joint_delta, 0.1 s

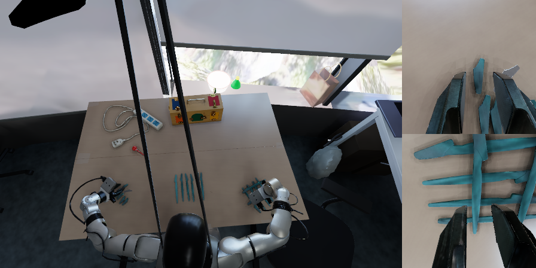R joints -57 -78 57 34 -6 -43 73, 255 -323 46, -2 -1 -100, 86 52 -2, 23. L joints -7 75 -7 49 -43 -6 -69, 234 380 29, 60 -39 -70, -53 -84 2, 26. Camera 42 -28 1021, 47 3 -88, 9 -100 1

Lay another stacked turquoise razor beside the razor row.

R527538512539449495431501 L500500500500500500500501
